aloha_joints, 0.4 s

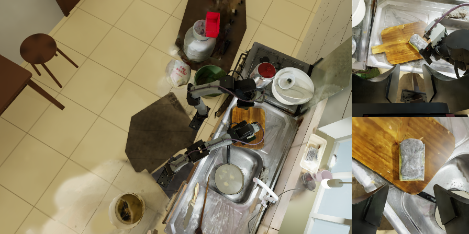R joints 54 125 106 -28 -3 0, 322 231 156, 36 58 -73, 83 -55 -3, 87. L joints 24 70 106 -78 11 10, 238 309 414, 75 13 -65, 17 -99 -1, 44. Camera 111 -330 1638, -16 28 -95, 87 49 0
[0.426, 1.217, 1.843, -1.354, 0.191, 0.173, 0.50, 0.948, 2.177, 1.848, -0.487, -0.046, -0.004, 0.99]

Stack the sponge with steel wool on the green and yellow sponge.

[0.426, 1.217, 1.843, -1.354, 0.191, 0.173, 0.50, 0.949, 1.999, 1.736, -0.563, -0.045, -0.003, 1.00]
